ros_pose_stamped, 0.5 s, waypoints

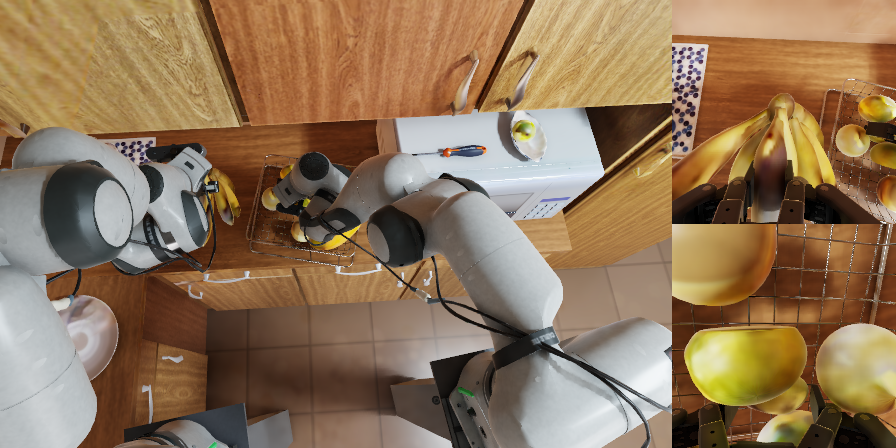R 636 -1 54, 26 14 -95, 31 92 22, 68. L 591 239 281, 39 -5 -92, -10 -100 1, 28. Camera 67 -4 1306, 34 -7 -94, -20 -98 0
right_pose: {position: {x: 0.6360, y: -0.0014, z: 0.0538}, orientation: {x: 0.172, y: 0.974, z: 0.095, w: 0.117}}
right_gripper: {position: 0.0684}
left_pose: {position: {x: 0.5906, y: 0.2390, z: 0.2808}, orientation: {x: 0.978, y: -0.048, z: 0.200, w: 0.014}}
left_gripper: {position: 0.0283}

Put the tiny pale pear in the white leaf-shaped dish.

right_pose: {position: {x: 0.6357, y: -0.0017, z: 0.0557}, orientation: {x: 0.169, y: 0.974, z: 0.095, w: 0.118}}
right_gripper: {position: 0.0649}
left_pose: {position: {x: 0.5906, y: 0.2388, z: 0.2810}, orientation: {x: 0.978, y: -0.048, z: 0.200, w: 0.014}}
left_gripper: {position: 0.0284}
